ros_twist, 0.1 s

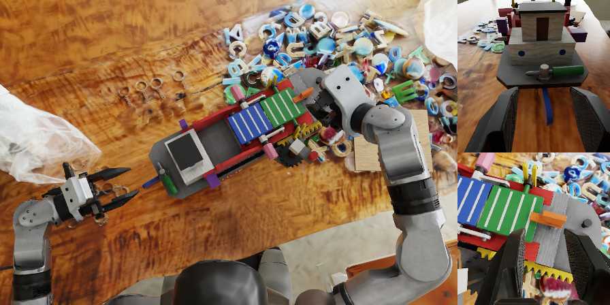R 377 -151 159, 51 51 -69, 71 -70 1, 30. L 226 187 106, 44 -87 -21, -89 -45 -2, 40. Camera 117 -2 846, 23 1 -97, 4 -100 0

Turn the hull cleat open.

right_twist: {linear: {x: -0.015, y: -0.009, z: 0.049}, angular: {x: 0.00, y: 0.04, z: 0.00}}
right_gripper: {position: 0.040}
left_twist: {linear: {x: 0.000, y: 0.000, z: 0.000}, angular: {x: 0.00, y: 0.00, z: 0.00}}
left_gripper: {position: 0.040}
